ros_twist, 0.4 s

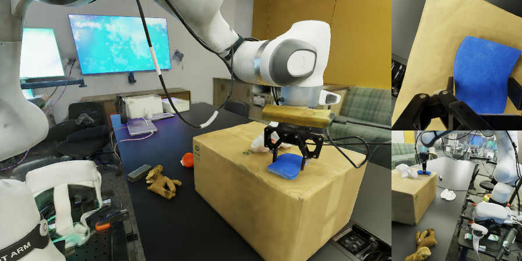R 652 -92 280, -1 0 -100, -50 87 0, 68. Camera 242 -427 560, 36 87 -35, 92 -39 -4

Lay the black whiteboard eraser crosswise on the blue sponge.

twist: {linear: {x: -0.001, y: -0.001, z: 0.000}, angular: {x: 0.02, y: -0.01, z: -0.01}}
gripper: {position: 0.089}
